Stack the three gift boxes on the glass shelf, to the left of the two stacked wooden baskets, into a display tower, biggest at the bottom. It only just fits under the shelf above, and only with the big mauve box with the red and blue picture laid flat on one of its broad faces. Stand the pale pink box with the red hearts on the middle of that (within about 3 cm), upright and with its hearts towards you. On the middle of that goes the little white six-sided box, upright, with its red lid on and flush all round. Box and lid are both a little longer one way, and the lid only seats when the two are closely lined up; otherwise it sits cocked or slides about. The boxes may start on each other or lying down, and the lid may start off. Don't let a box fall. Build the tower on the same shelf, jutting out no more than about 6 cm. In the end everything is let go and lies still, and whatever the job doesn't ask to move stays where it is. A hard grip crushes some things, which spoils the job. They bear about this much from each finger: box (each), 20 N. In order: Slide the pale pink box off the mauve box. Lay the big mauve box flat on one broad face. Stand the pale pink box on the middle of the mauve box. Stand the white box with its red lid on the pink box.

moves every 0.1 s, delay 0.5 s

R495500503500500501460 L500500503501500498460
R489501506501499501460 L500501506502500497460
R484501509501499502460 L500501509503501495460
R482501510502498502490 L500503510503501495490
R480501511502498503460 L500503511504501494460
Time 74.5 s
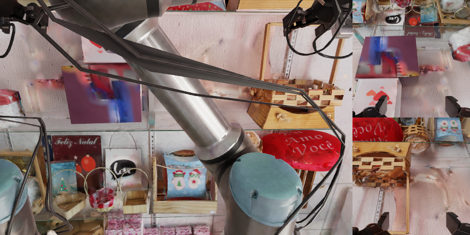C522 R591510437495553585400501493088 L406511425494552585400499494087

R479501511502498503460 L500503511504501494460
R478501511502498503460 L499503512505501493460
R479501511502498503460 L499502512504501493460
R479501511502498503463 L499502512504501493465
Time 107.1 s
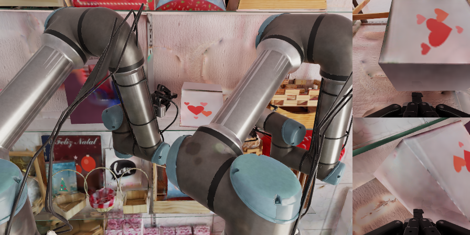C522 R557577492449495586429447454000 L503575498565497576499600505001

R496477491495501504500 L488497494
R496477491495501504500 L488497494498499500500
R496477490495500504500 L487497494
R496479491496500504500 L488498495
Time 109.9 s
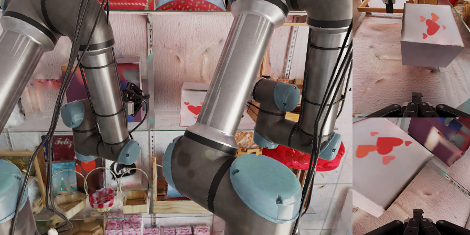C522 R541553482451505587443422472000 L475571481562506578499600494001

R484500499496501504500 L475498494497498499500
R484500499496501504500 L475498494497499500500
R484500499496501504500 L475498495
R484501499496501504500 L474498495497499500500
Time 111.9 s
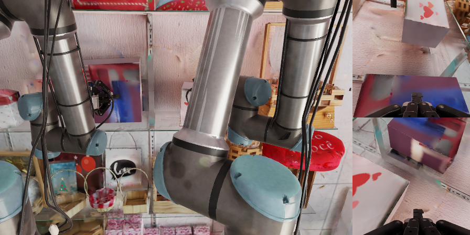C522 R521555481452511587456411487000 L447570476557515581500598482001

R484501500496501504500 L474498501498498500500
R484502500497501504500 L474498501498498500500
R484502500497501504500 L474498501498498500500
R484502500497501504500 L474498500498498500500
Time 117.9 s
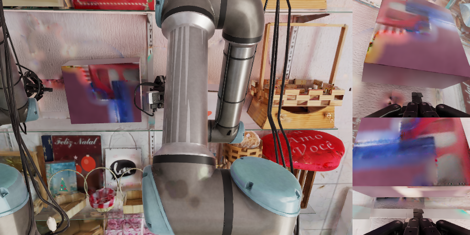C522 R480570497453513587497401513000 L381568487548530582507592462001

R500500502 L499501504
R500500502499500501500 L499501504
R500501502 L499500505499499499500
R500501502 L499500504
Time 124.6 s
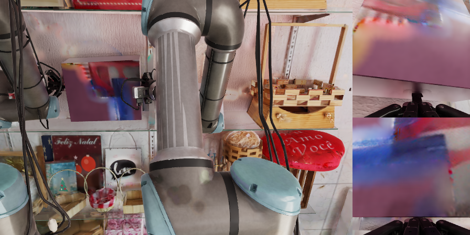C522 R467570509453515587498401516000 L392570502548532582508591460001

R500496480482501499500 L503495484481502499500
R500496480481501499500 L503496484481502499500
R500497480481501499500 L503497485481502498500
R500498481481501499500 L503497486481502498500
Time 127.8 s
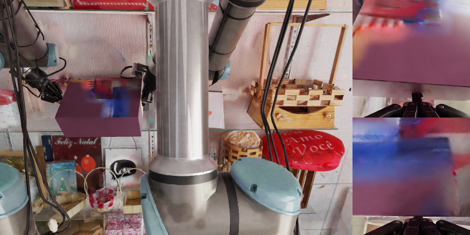C522 R470585490460584538494456590000 L395585485554581522510520402001

R499509503 L502510502
R499508503 L502508503
R499506504 L502507503
R499504505 L501506504
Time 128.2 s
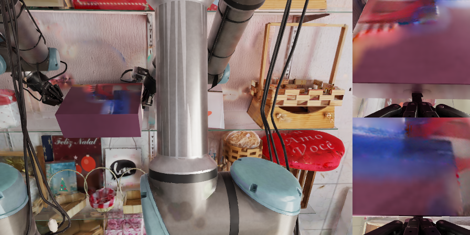C522 R470588491460584538494456590000 L395588486554581522510520402001

R498503505 L501504504
R498502505 L501503505
R498501504 L501502504
R499500504 L501501504
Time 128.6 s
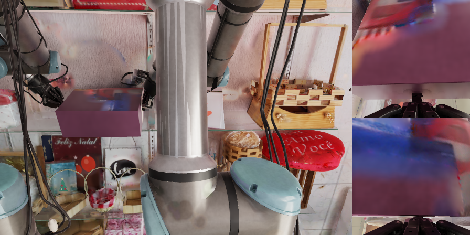C522 R470591491460584538494457590000 L395591487554581522510520402001

R499500504 L502501503
R499499504 L502501503
R499499504 L502501503
R499499504 L501501504
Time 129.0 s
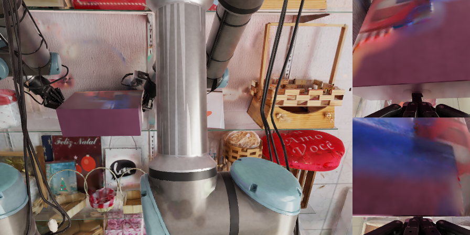C522 R470592492460584538494457590000 L395591488554581522510520402001

R498499504 L501500504
R498499504 L501500504
R498499504 L501500504
R499499504 L501500504
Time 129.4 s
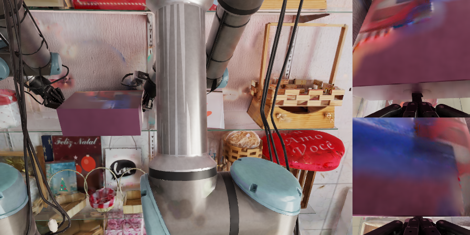C522 R470592493460584538494456590000 L395592489554581522510520402001

R499499504 L501500504
R499499504 L502500503
R499499503 L502500502
R499499502 L502500501
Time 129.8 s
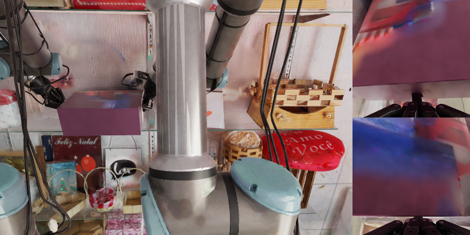C522 R470592494460584538494456590000 L394592490554581522510520402001

hold
hold
hold
hold
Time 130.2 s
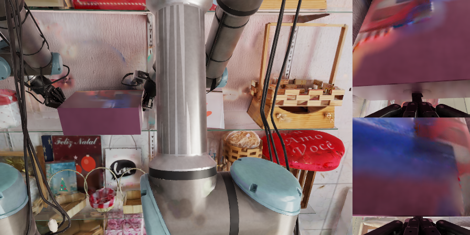C522 R469592495460584538494456590000 L394592491554581522510520402001

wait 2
R501499500 L499500500
R503499500 L497500500
R513483500501500501500 L491479499502501499500
R523468499502501501500 L484458499505501498500
R535451495503502500500 L492443498508501498500
R543439491505503500500 L503434498512500498500
R539445490505503500500 L509447498510500499500
R533454490505502500500 L512462498509500499500
R526465492504502500500 L512477497506500499500
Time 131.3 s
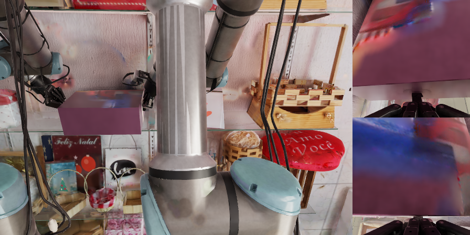C522 R472589496460583538494456590000 L393588491555580522510521403001

R521472493503502500500 L511486498504500499500
R518476494503502500500 L510490498503500499500
R517478494 L509492498
R516479495 L509493498503500500500
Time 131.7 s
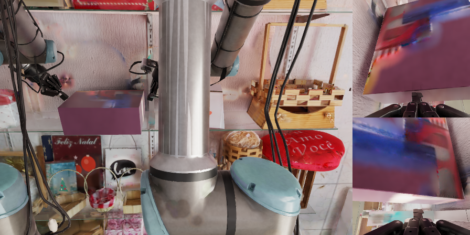C522 R480577494460582542496453588000 L394576491556578528510528404001

R514482495502501500500 L507495498
R514482496 L508495499
R514482496503501500500 L508496499502500500500
R514481495503501500500 L509496499502500500500
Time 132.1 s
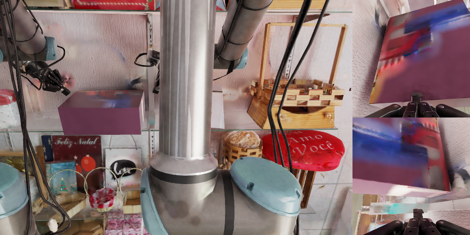C522 R485570492461580545497450587000 L397573491556577531510531406001

R515480495503502500500 L509496499503500500500
R515480495503502500500 L509496498
R516480495503502500500 L509496498503500499500
R516480495503501500500 L510496498
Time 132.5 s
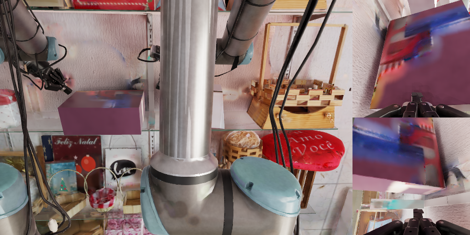C522 R488566492461580546498449586000 L399572491556576532510533406001

R515481495 L509496498503500499500
R515481495503501500500 L510496499
R516481495503501500500 L512496499503500500500
R516481496503502500500 L513496499504500500500
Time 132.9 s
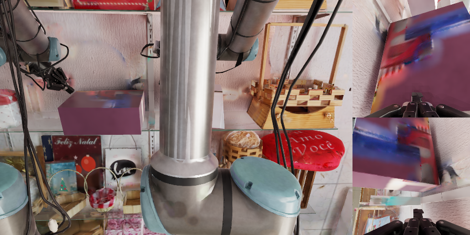C522 R491561491462579548499447585000 L401571491556575534510535407001

R517481496503502500500 L514497499504500500500
R517481496503502500500 L514497498504499500500
R516483496 L513497498504499500500
R517486496502501499500 L515497498504499500500
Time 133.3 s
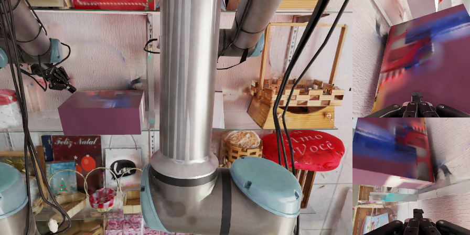C522 R494557490462578550499445584000 L403571491557574535510537407001

R519489496503501499500 L518497498505500499500
R520492496 L520497499506500499500
R520493496 L521497499506500499500
R521495496503501499500 L522496499506500499500
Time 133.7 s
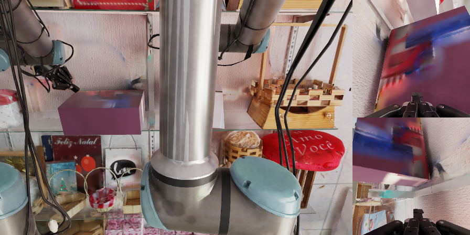C522 R498552489463576553501443582000 L407570491557573538510540409001

R521496495503501499500 L523496499506500500500
R522497495503501499500 L524497499506500500500
R521497496503500499500 L523497499506500500500
R522497496503500500500 L523498498506500500500
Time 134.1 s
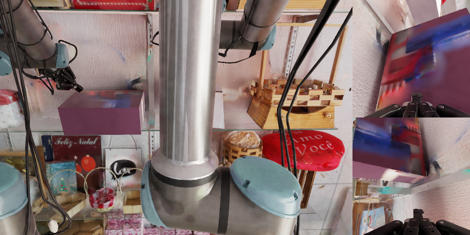C522 R502550488464575555501442581000 L411569491557571541510543411001

R522498496503500500500 L523498498506500500500
R522498496503500500500 L523498498506500500500
R522498496503501499500 L522498499506499500500
R522498496503501499500 L522498499506499500500
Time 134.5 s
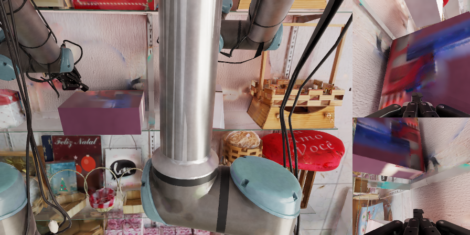C522 R507549487464574556501440580000 L417569491557569545510548413001

R522498496503501499500 L523498499507499500500
R522499496503501499500 L523498499507500500500
R521499496503500499500 L523498499506500500500
R522499496503500499500 L523498499506500500500
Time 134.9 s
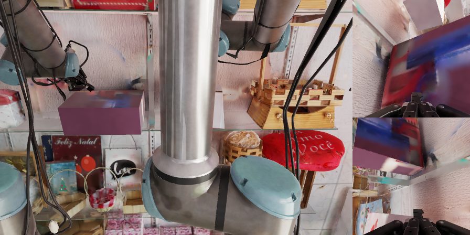C522 R512549486464573558501438579000 L422568491557567548510552415001

R522499496503500499500 L523498499506500500500
R522499496504500499500 L523498499506500501500
R521499496503500499500 L522499499506500501500
R522500496503501499500 L522499499506500501500
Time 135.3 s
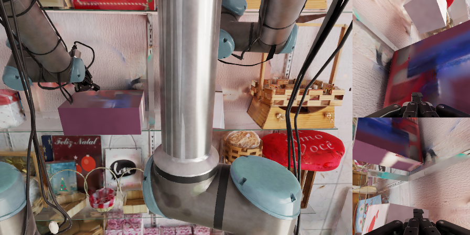C522 R517548486465572560501436577000 L428568491557564552511557418001

R522500496503501499500 L523499499506500501500
R522500496503501499500 L523499499506500500500
R521500496503500499500 L522500499505500500500
R521500496503500499500 L523501499505500500500
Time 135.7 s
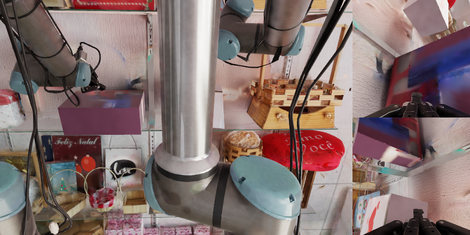C522 R522548485466571562500434576000 L434568491557562555510561421001

R522500496503500499500 L523501499505500501500
R522500496503500499500 L523501499505500501500
R522500496503500499500 L522501499504500501500
R522500496503500499500 L522501499504500501500
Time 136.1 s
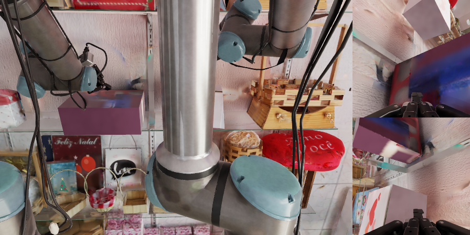C522 R527548484466570563500433574000 L439567491556559558510565424001

R522501496503501499500 L523501499503501502500
R522501496503501499500 L523501499503501502500
R521501496503501499500 L522501499502501502500
R521502496503500499500 L522501499502502502500
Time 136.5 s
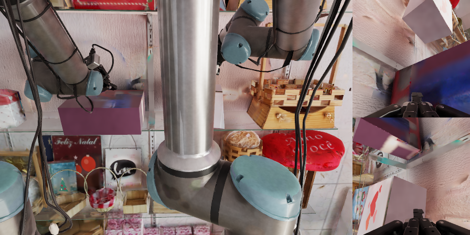C522 R532549483467568565500431573000 L445567492556557560509568427001

R521503496503500499500 L523501499502502502500
R522503496503500499500 L523501499502502502500
R521503496503500499500 L522501499502502502500
R521504497503500499500 L522502499502502502500
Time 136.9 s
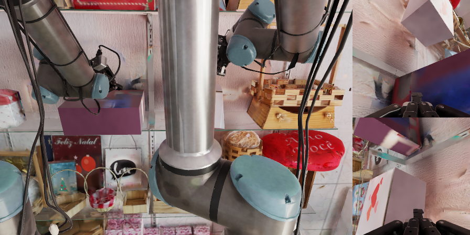C522 R537549483467567566499430571000 L451567492556556561508570429001

R521505497 L523502499502502502500
R521506497502500499500 L523502499502502502500
R521506497502501499500 L522502499502501502500
R520507497502501499500 L522502499502501502500
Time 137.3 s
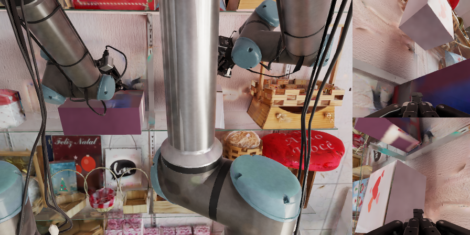C522 R542550482468566568499428569000 L456567492556556561505572430001

R520508498502501499500 L523502499501501502500
R520509498502500499500 L523502499501502502500
R519510498502500499500 L522502499501502502500
R519511498502500499500 L522502500502502502500
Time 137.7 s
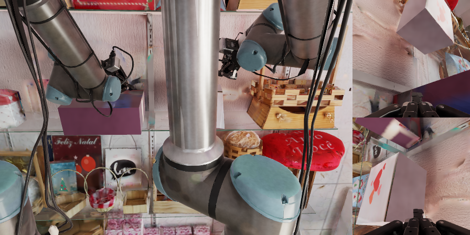C522 R547551481468565569498427568000 L462567492556555561503573432001

R519512498502500499500 L523502500502502502500
R519513499502500499500 L523502500502502502500
R518513499502500499500 L523502500502501502500
R517514499 L523502500502501502500
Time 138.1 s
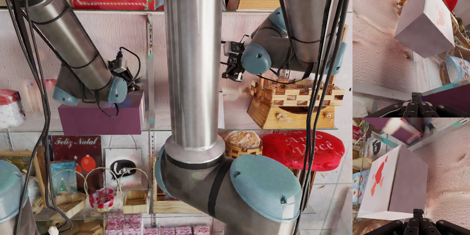C522 R551552481469564570498426567000 L468568491556556561501574432001

R516515499 L523502500502501502500
R515516500502500499500 L523503500502501502500
R514516500 L522503500502502502500
R513517500 L522503500502502502500
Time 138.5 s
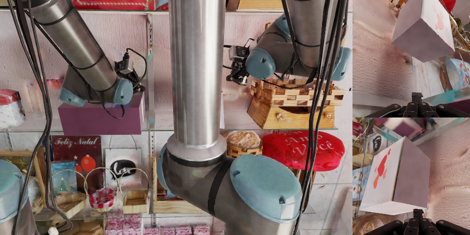C522 R555555481469563571497424566000 L473568491556556561499575433001

R512518501 L522504500
R511518501 L522504500
R510517501 L521504500501501502500
R508514501 L516503500
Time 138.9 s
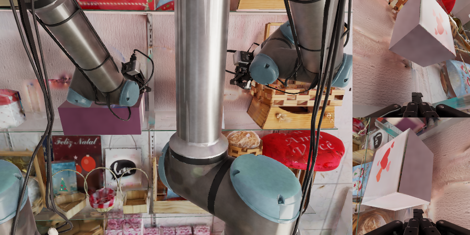C522 R559559481469562572497424565000 L479569492556556562497576435001

R506513501 L515503500
R505513501 L513504499501501501500
R504513501 L513504499
R504512501 L512504499
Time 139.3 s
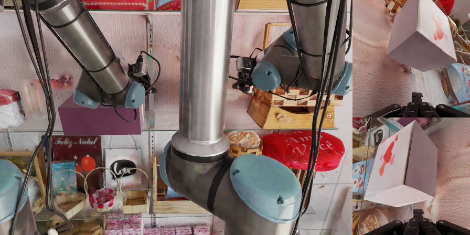C522 R562563481470562573497423564000 L484570491556556561495576436001

R504511500 L512504500501501501500
R504510500 L511504500
R504510500 L510503500
R503509500 L509503500
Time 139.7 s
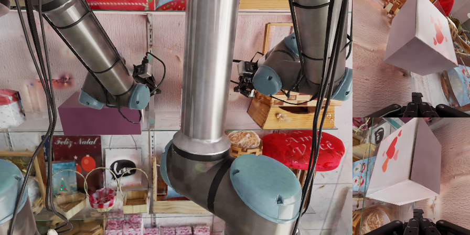C522 R563566482470562573497423564000 L488571491556556561494577436001

R503507500 L506502500
R502506500 L505502500501500501500
R502506500 L505502500
R502506500 L505502500
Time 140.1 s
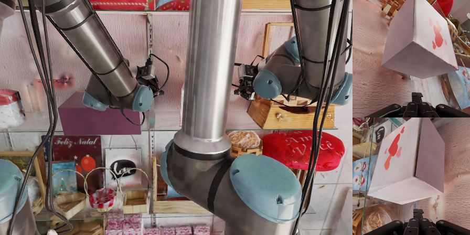C522 R564569482470562573497423564000 L491572491556556561493577437001

R502506500 L504503500
R502505500 L504503500
R502505500 L503503500
R502504500 L503502500
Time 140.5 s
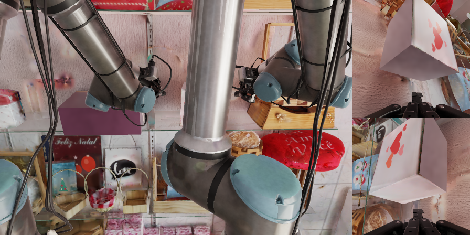C522 R564570482470562573497423564000 L493572491556556561492577437001

R501504500 L503502500
R501504500 L503502500
R501504500 L503502500501501500500
R501504500 L503502500
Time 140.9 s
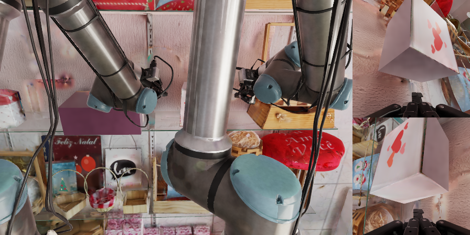C522 R564571482470562573497423564000 L494573491556556562492577437001

R501504500 L503502500
R501504500 L503502500
R501504500 L503502500
R501504500 L503502500
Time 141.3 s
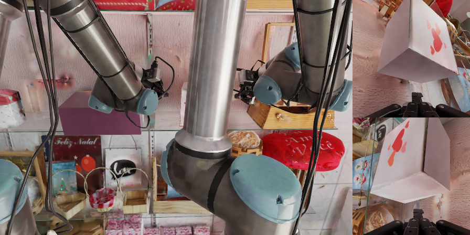C522 R564572483470562573497423564000 L495574491556556562492577437001

R501503500 L502501500
R501502500
hold
hold
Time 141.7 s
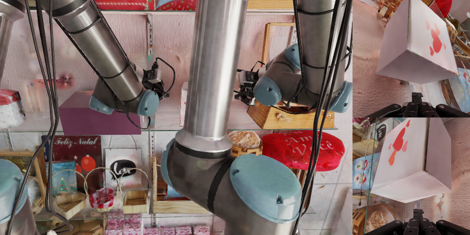C522 R565573483470562573497423564000 L496574491556555561491578438001

hold
hold
R498504503 L504503504
R495506507 L508506507
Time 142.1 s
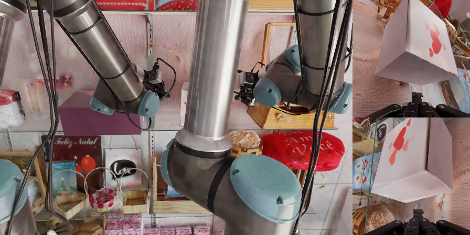C522 R565574483470562573497423564000 L497575491556555561491578438001

R492509511 L512508509
R489510513 L514510510
R491508512 L512508509
R491508512 L512508508
R492507511 L511508508
R492507511 L512508508
R492507511 L511507508
R492506510500501499500 L511507507
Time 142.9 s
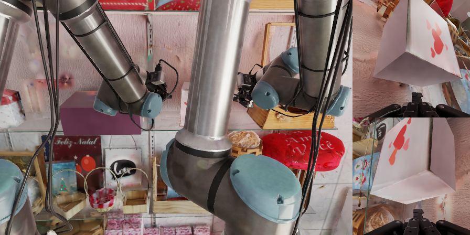C522 R563576485470562573497423564000 L499577493556555562491578438001

R492506509 L510506507
R493505508 L509506506
R493504507 L508505505
R494503507 L508504504
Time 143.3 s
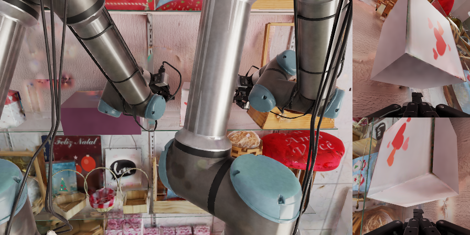C522 R561579488470562573497423564000 L502579495556555562491578438001

R494503506 L508504503
R494502506 L507503503
R494502505 L507503502
R495501505 L506503502
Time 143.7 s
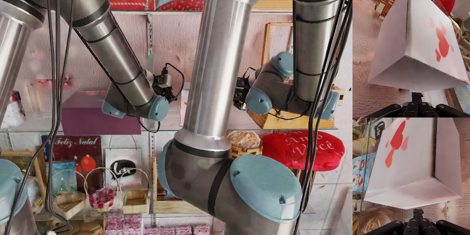C522 R559580489471562573497423564000 L504580497556555562491578438001

R495501504 L506502502
R496501504 L505502502
R496501504 L505502501
R496501503 L504502501
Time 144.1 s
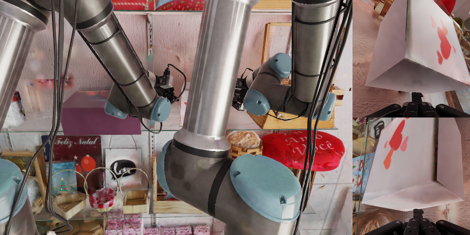C522 R558581491471562573497423564000 L506581498556555562491578438001

R496501503 L504502501
R496501503 L504502501
R497500503 L504502501
R497500503 L504502501
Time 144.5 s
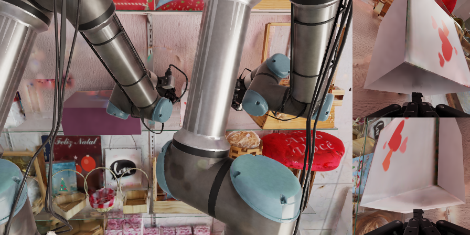C522 R557581491471562573497423564000 L507581498556555562491578438001

R497500503 L504502501
R497500503 L504502501
R496501504 L504502501
R497501503 L503501501
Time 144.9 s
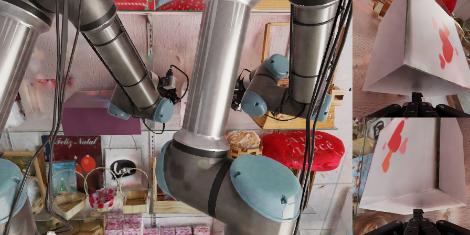C522 R556582492471562573497423564000 L508582498556555562491578438001

R497500503 L502501501
R498500502
R498499502
R499499501
